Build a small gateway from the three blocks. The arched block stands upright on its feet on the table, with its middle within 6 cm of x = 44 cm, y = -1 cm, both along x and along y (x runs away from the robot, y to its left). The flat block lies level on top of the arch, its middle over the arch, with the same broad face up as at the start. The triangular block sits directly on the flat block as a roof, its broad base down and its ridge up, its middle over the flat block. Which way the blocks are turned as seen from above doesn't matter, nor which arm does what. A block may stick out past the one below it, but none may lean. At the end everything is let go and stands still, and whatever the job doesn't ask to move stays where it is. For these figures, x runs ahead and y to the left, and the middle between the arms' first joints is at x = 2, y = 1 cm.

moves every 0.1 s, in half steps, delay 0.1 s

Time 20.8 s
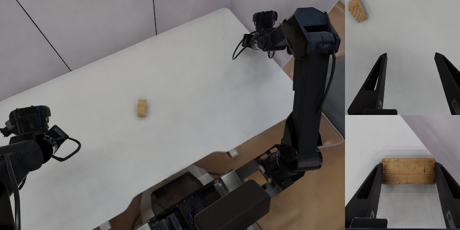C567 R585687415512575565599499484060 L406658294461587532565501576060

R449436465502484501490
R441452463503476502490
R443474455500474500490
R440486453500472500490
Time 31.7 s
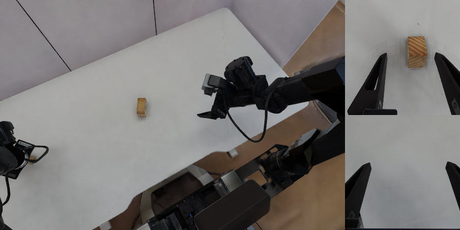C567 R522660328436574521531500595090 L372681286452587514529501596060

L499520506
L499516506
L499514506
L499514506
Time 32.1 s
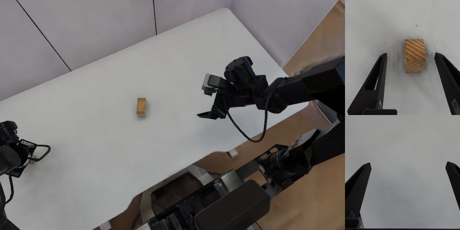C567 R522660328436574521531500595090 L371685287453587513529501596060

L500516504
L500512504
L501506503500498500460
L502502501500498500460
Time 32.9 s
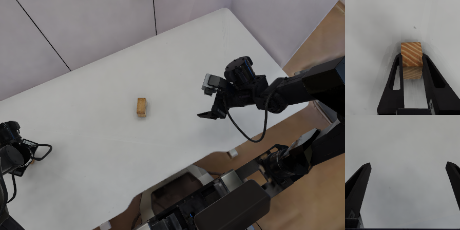C567 R522660328436574521531500595090 L371687288452587513528501596024

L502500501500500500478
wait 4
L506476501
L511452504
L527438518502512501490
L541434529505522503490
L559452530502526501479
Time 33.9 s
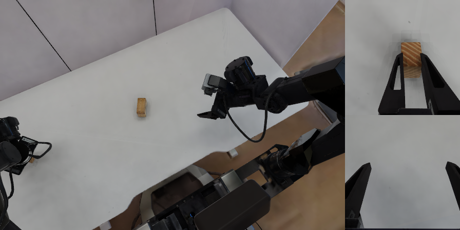C567 R522660328436574521531500595090 L374680289453587514532502595016

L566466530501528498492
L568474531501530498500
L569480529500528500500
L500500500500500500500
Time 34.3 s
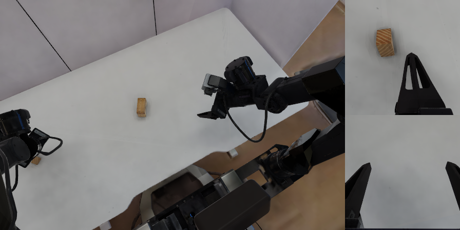C567 R522660328436574521531500595090 L386673295456587523548501588000

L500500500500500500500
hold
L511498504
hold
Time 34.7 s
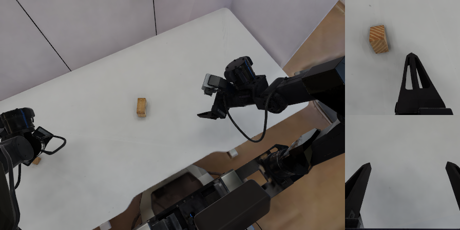C567 R522660328436574521531500595090 L388673296456587524550501587000

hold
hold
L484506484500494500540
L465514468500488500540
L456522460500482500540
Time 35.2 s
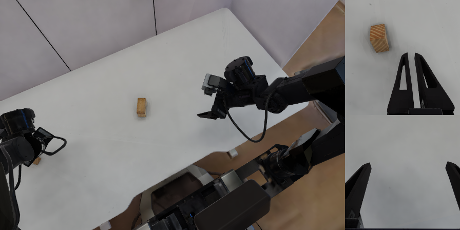C567 R522660328436574521531500595090 L387673294456587523549501587021

L455526462501482498527
L474518478500488500514
L482528487498492499505
L488534497
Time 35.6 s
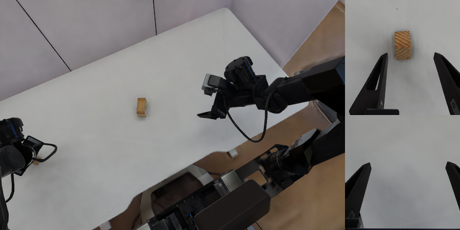C567 R522660328436574521531500595090 L380676289454587520540501591058

L489538496498496499500
L490534494
L490526497500496500500
L492522498
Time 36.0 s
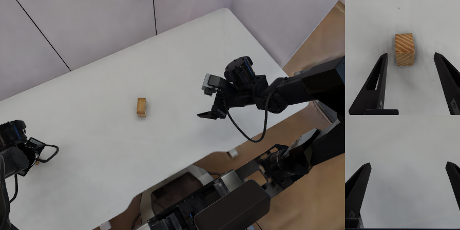C567 R522660328436574521531500595090 L378682289454587519539501592058

L492520498
L493518496500496500500
L493518496
L493518496
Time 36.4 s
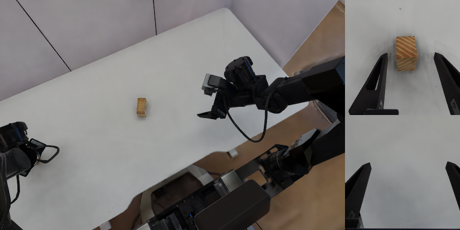C567 R522660328436574521531500595090 L377685289453586519538501592058

L495512497499498497460
L497508498499498497460
L497504498500498500460
L498502499500498500476
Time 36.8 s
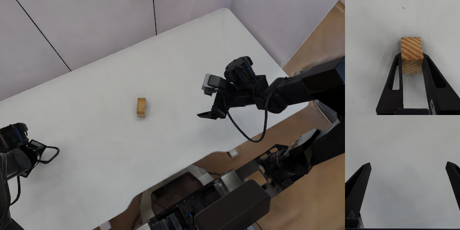C567 R522660328436574521531500595090 L377687288454587518537501593024

L500504500500498500478
L499502502500500500478
L500504500500500500478
hold
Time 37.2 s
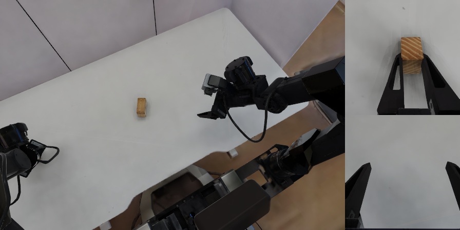C567 R522660328436574521531500595090 L377687288453587518537501593024

hold
hold
hold
L511470504500504500490
L523438509500506500490
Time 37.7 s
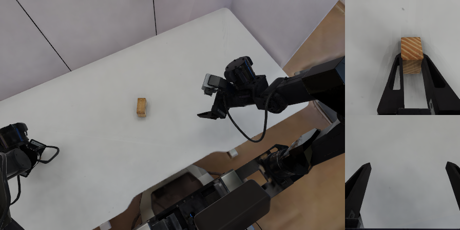C567 R522660328436574521531500595090 L377687288454587517537501593024

L550422525502520501490
L573416545506534501490
L581442543504536500490
L575462538503530502490
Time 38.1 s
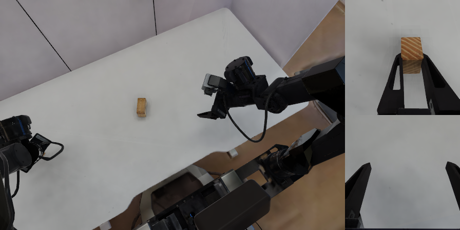C567 R522660328436574521531500595090 L387676292457587523550502587024

L571474533502528501490
L572480531500528500490
L571482533502528501490
L573482534504528500490
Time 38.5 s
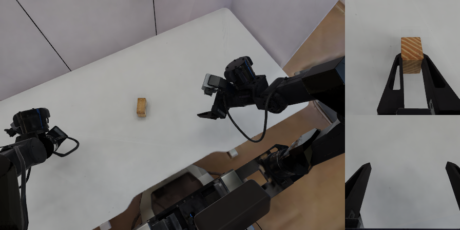C567 R522660328436574521531500595090 L400672299462587530565502576024

L573484534503528499490
L571484533503528499490
L573484534503528499490
L573484534502528501490
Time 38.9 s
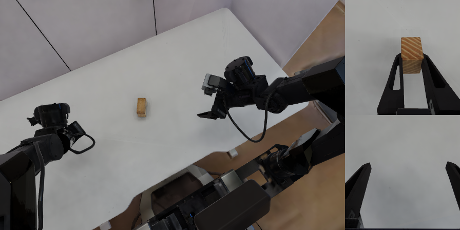C567 R522660328436574521531500595090 L414671305469587537578501562024

L573484534502528501490
L573486534503528499490
L572488531503528499490
L574490532502528501490
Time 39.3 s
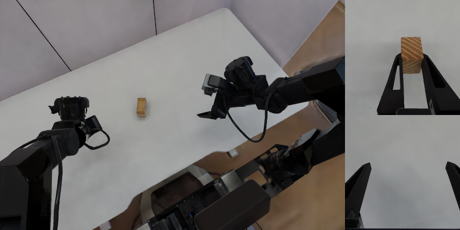C567 R522660328436574521531500595090 L428669311476587543588501547024

L574488532502528501490
L574488532501528498490
L574488532501528498490
L571488533503526499490
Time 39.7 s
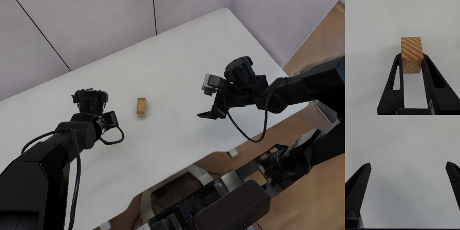C567 R522660328436574521531500595090 L441668317485587547596501530024

L574492532503526499490
L572492531502528501490
L567492528500526500490
L546492520501516498490
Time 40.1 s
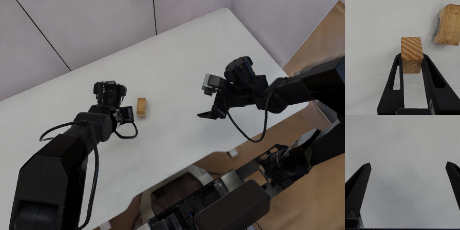C567 R522660328436574521531500595090 L455667323493587549599501512024

L536498517503512499490
L533502515502510501490
L534502513500510500490
L530500513500510500490
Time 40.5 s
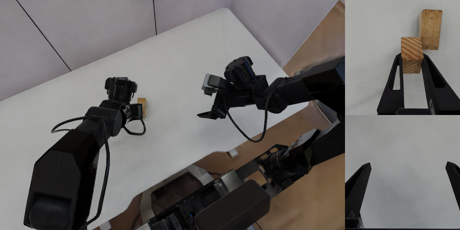C567 R522660328436574521531500595090 L462668326497587549600501504024

L523498512503508499490
L519498507503506499490
L518498506
L518496508501506498490
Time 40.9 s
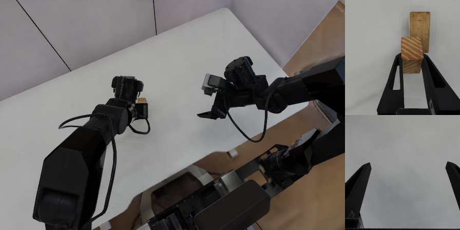C567 R522660328436574521531500595090 L466669328499587549600501500024

L518496508501506498490
L515496506
L510496503
L506494501
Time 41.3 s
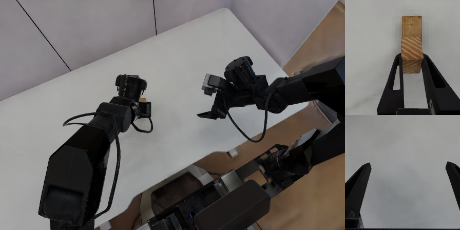C567 R522660328436574521531500595090 L468670329501587549600500498024

L503492499
L503492499
L502492501
L502494501
L502496501
L502496501
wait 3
L501506510
L502514520
L503520523
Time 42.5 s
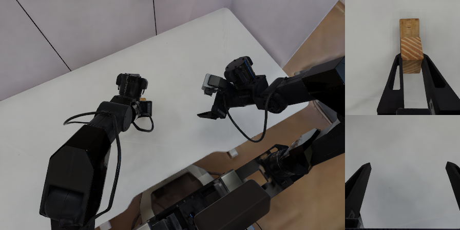C567 R522660328436574521531500595090 L469669330501586550600500497024

L500526516
L499522513
L499516513
L501514510
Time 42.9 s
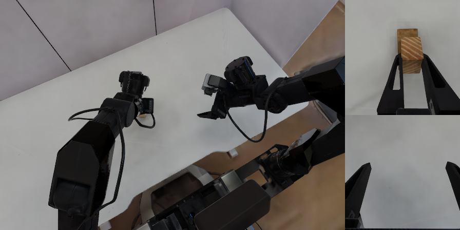C567 R522660328436574521531500595090 L470672334501587550600500497024

L500516504
L497520501
L497518501
L498514499499500502532
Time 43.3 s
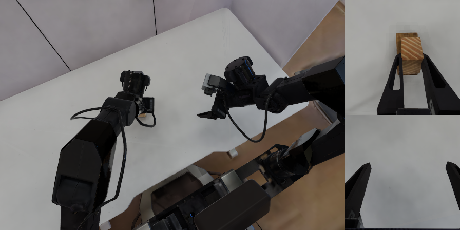C567 R522660328436574521531500595090 L470673335502586550600500497024

L498510499499500502532
L497506498499498502525
L497506498499498502506
L498506499
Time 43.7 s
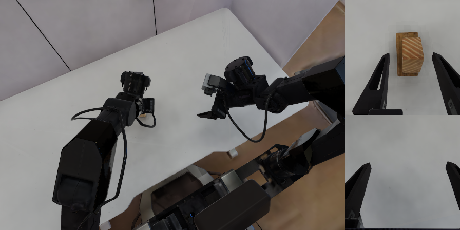C567 R522660328436574521531500595090 L470674335501587550600500497054

L498506499
L498504499
hold
hold
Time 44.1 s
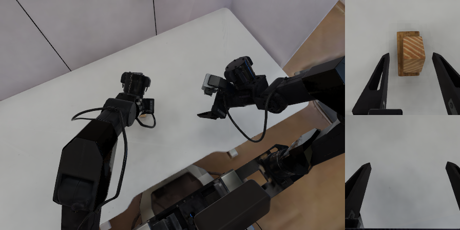C567 R522660328436574521531500595090 L470675335501587550600501497054

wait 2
L499472490
L501444479
L501412463
L501392452
L498392436
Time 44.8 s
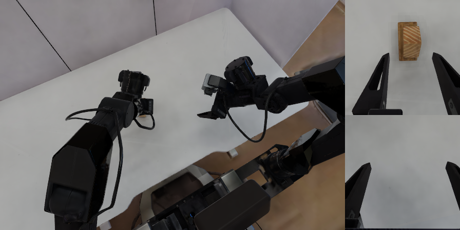C567 R522660328436574521531500595090 L470665329500587549600501497054

L499400432
L500440456
L500474484
L498502496
